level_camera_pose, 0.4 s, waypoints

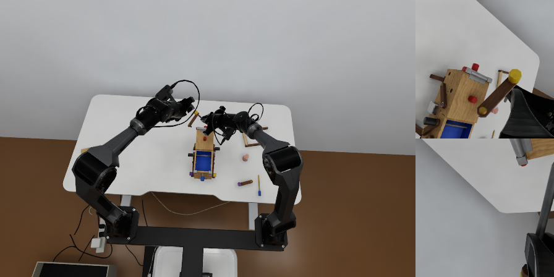R 7 910 571, -60 65 46, -52 12 -85, 6. L -62 819 561, 42 74 53, 73 -62 28, 38. Camera 1200, 2 89 46, 100 -2 0
R502727393440565546448512415006 L485705390542574553573438528038

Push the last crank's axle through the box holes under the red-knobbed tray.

R502726394439564548447513416000 L484706390541574553574439528037
